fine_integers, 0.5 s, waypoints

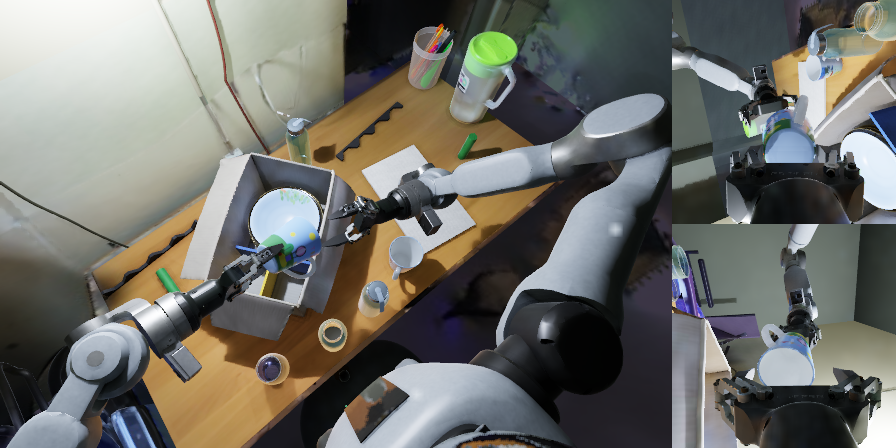R 358 -132 314, 20 96 21, 4 -22 97, 102. L 374 -27 340, 7 -92 -39, 15 39 -91, 68. Camera 147 11 963, 30 -25 -92, -63 -77 0
35763,-13182,31420,2795,19001,23729,10152,37444,-2750,34000,1347,25062,-16507,6801

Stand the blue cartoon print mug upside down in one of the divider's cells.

33654,-16871,27817,5018,22209,20464,10138,40133,-2100,30880,837,27990,-12272,2695
